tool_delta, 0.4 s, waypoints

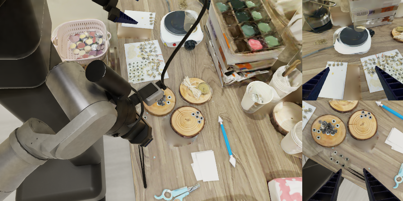R -16 605 232, 36 90 24, 64 -5 -77, 49. L -47 569 637, 83 56 -1, -2 2 -100, 103. Camera 682, 0 88 47, 100 0 0

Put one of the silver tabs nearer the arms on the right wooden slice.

R485473528513466476471
